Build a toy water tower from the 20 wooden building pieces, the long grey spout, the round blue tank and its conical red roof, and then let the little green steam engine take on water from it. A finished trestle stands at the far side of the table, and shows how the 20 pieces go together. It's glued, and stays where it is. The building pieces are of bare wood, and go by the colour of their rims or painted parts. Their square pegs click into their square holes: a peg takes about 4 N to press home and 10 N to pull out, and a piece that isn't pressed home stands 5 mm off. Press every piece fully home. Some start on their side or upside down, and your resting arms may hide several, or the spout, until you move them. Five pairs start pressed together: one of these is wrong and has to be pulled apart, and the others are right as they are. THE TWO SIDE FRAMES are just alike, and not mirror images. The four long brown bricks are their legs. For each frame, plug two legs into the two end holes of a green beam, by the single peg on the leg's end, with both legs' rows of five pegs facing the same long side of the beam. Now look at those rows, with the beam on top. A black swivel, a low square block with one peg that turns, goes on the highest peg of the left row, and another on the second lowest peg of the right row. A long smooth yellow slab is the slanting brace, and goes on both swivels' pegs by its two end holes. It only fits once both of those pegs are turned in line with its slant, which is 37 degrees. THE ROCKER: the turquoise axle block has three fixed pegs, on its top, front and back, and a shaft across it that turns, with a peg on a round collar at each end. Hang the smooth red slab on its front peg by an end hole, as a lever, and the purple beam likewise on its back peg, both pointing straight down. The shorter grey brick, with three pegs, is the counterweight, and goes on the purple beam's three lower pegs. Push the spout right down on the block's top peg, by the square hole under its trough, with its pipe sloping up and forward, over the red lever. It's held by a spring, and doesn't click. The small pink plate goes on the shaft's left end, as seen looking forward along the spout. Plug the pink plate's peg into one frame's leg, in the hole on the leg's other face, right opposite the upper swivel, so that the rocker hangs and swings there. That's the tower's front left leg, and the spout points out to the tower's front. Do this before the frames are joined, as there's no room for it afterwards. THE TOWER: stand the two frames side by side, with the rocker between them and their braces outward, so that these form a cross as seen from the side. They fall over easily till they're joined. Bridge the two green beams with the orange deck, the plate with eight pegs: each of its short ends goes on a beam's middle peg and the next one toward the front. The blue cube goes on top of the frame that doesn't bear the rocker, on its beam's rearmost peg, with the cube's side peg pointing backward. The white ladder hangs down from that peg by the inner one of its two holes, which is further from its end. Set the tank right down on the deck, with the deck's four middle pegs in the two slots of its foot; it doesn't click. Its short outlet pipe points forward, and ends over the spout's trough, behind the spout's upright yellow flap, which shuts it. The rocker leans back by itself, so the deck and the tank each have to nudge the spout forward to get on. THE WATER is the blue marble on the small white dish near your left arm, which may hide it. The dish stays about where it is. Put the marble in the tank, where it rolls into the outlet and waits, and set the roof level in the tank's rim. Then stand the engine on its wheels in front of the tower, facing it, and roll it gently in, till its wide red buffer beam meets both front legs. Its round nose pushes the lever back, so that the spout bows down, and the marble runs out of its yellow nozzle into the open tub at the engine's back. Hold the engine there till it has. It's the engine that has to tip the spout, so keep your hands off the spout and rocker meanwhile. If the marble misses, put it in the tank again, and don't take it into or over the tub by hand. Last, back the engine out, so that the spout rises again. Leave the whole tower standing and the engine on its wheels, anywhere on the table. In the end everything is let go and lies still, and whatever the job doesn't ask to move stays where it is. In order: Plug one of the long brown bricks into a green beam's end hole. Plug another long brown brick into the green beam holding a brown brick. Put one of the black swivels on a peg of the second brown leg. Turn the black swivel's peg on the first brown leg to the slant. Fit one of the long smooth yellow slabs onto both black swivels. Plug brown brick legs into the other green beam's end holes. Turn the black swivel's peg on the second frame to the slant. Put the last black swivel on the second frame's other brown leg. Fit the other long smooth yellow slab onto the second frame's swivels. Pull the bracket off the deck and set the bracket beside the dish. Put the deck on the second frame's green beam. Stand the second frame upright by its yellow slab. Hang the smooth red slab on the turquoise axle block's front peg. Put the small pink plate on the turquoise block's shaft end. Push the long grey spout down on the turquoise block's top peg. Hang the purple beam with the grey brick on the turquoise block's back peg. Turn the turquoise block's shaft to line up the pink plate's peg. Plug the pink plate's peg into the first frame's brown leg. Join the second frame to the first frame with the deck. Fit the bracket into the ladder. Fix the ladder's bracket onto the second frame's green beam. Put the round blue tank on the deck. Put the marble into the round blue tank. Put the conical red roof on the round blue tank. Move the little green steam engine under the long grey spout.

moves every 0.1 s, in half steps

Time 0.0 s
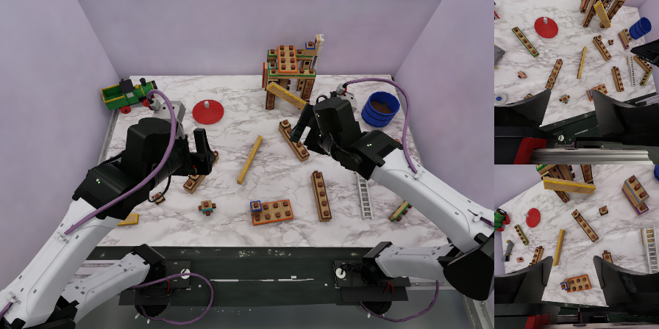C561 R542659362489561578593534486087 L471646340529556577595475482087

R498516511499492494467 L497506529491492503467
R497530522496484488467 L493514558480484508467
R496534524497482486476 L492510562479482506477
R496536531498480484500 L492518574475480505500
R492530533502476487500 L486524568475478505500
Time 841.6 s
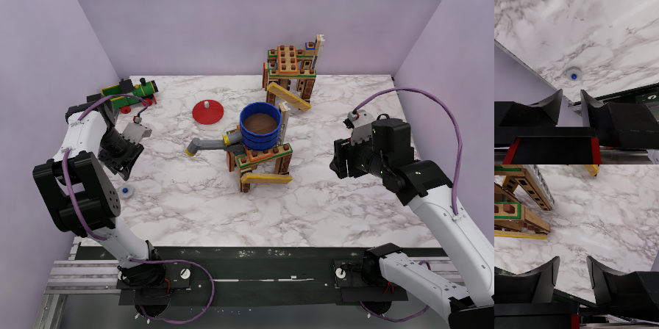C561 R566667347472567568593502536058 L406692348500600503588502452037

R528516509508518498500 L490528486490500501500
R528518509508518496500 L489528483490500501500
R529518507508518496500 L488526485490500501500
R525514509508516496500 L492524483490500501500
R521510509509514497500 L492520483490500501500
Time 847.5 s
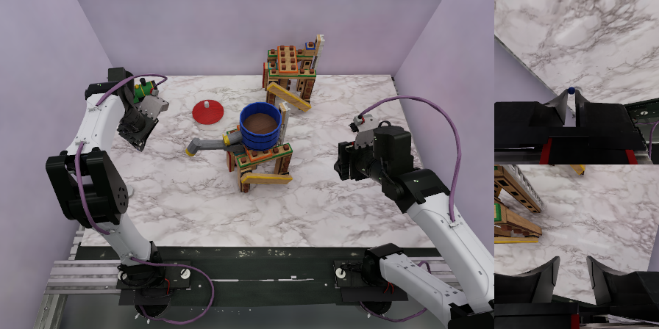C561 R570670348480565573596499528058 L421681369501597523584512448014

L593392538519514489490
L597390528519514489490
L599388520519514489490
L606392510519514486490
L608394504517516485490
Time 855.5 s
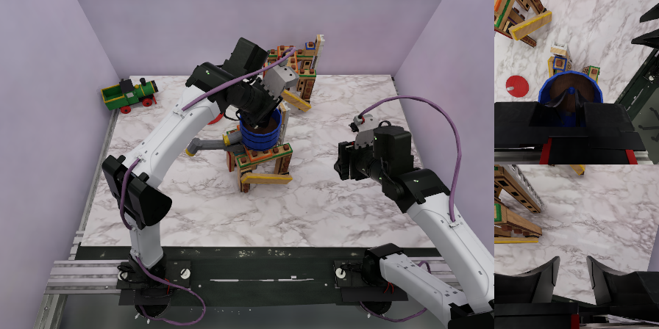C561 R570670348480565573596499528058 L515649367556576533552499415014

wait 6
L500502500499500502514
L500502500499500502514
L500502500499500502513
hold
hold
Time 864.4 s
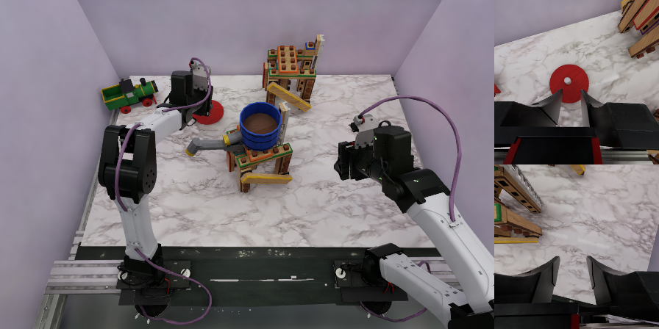C561 R570670348480565573596499528058 L465691419526554580595500469037

L479506506504492498500
L479506506504492498500
L481506504504492498500
L481506504502494497500
L488502504
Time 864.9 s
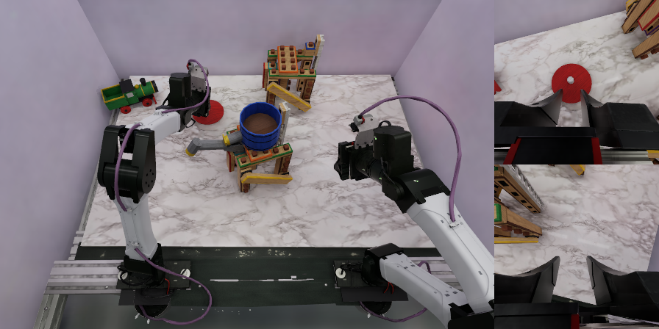C561 R570670348480565573596499528058 L463692420524553582596500472037

L495498504
hold
L504502498
L504502498
L504504498
L504502498
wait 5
L507514507
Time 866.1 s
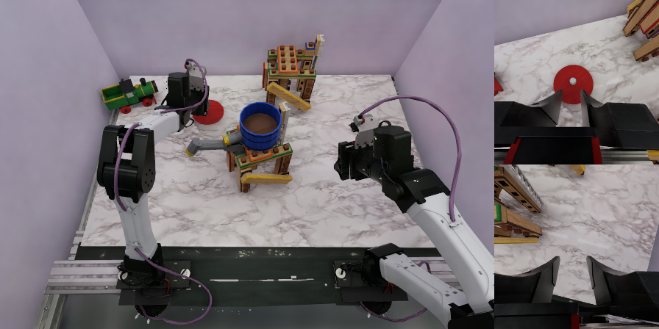C561 R570670348480565573596499528058 L462692420524551582596500473037

L511524517501502503500
L513530523
L514514526506504502500
L517490533510504499500
L518470538516504498500
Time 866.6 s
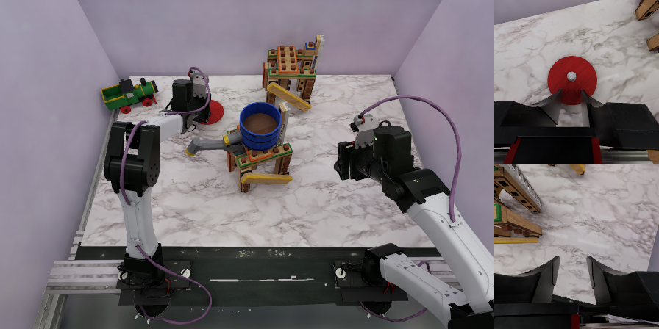C561 R570670348480565573596499528058 L462702420523557579596499473037

L516464542517502499500
L516472537514502500500
L517480533512502501500
L517482533510502499500
L514480529510502499500
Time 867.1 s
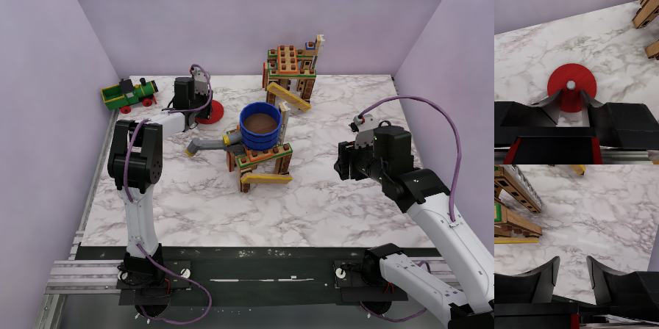C561 R570670348480565573596499528058 L464702424524554581596499472037

L510482521507502500500
L509484516507502500500
L510484514507502500500
L508484513507502500500
L508484513507502500500
L508484513506502502500
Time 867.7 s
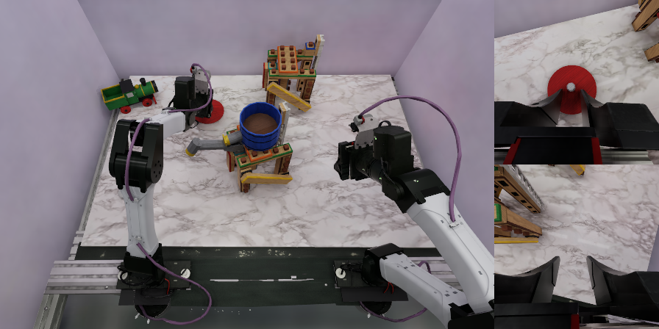C561 R570670348480565573596499528058 L464701426524553581596499472037

L508484510
L504486508
L501490503
L496494502
L497494501
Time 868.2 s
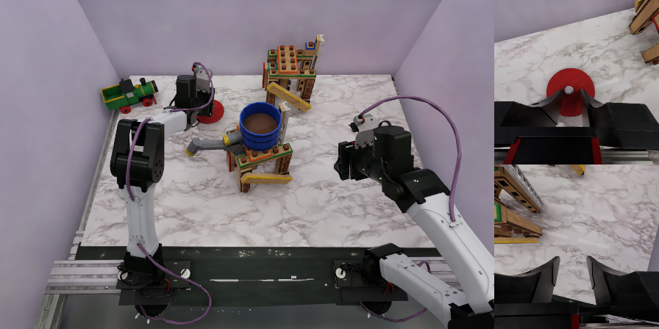C561 R570670348480565573596499528058 L465700427525552582596500471037

L497494501
L497494501
L497494501
L497494501
L497494501
L497496501
L497496501
L499496502
L500496500
L500496500
L500496500
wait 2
L500496500
L500496500501500498464
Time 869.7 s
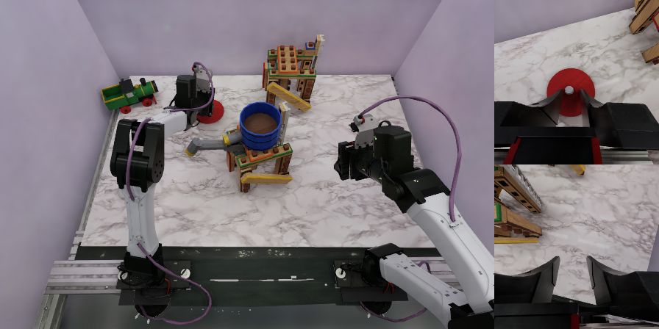C561 R570670348480565573596499528058 L465700427524552582596501471030

L500496500501500498464
L500498500499500497477
L500514493494500498486
L502512494496500499486
L503510495496500499486
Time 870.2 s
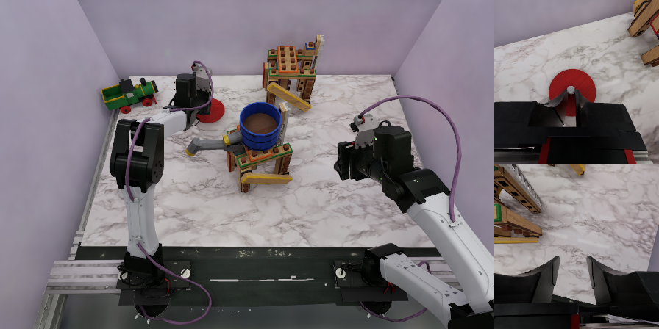C561 R570670348480565573596499528058 L465699427524550583596501472015

L502508497
L499508497
L500504500
L501504498
L503504499
L500504500
L500504500
hold
hold
hold
L501504498
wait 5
L503470499
L504438501500502500490
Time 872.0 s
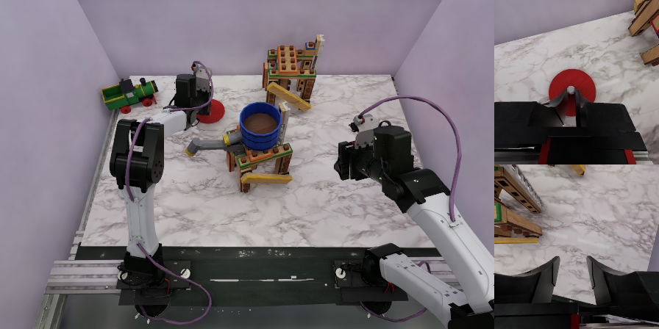C561 R570670348480565573596499528058 L465699427524552582596500472015

L519400501502506501490
L531366501506510499490
L550330497513516499490
L545348494514516497490
L552338487516518498490
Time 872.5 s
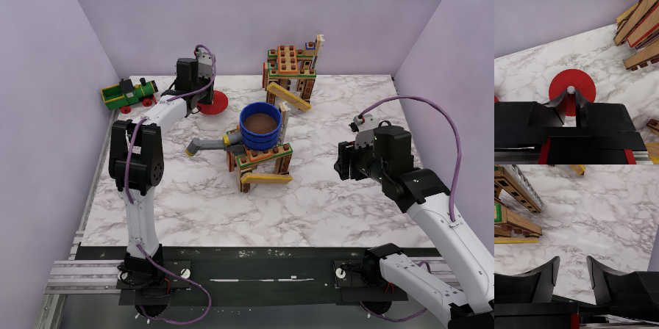C561 R570670348480565573596499528058 L470685427528553580595499468015

L553340478514520500490
L556334470513522502490
L545362472513520502490
L545352461514520500490
L544346452514522500490
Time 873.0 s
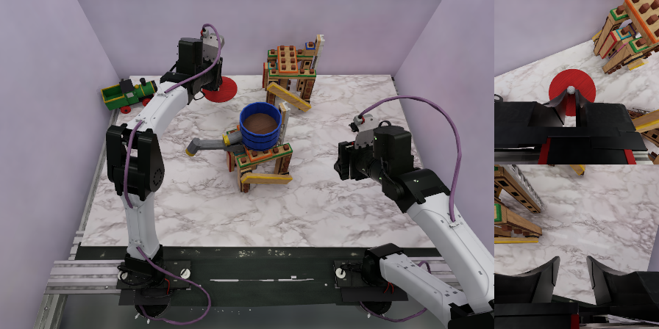C561 R570670348480565573596499528058 L479667425536551578591499459015

L546334442516524501490
L538356451516520501490
L537350441517520499490
L534350431516522501490
L537344419516524501490
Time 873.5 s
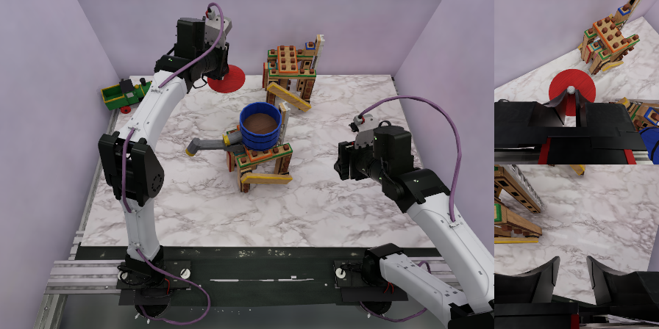C561 R570670348480565573596499528058 L486647418544548576587499451015

L529370431516520501490
L531368417516522501490
L529370409514524500490
L534382402512526501490
L538390396512528501490
